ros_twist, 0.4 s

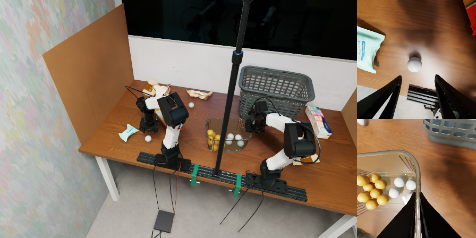R 282 -136 122, 47 25 -85, 27 -95 -13, 7. L 147 429 82, 7 12 -99, 15 -98 -11, 60. Camera -691 41 1022, 71 18 -68, 25 -97 0

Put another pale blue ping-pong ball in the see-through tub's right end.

right_twist: {linear: {x: 0.000, y: -0.001, z: 0.000}, angular: {x: 0.00, y: 0.00, z: 0.00}}
right_gripper: {position: 0.000}
left_twist: {linear: {x: 0.000, y: 0.027, z: -0.059}, angular: {x: 0.00, y: 0.00, z: 0.00}}
left_gripper: {position: 0.060}
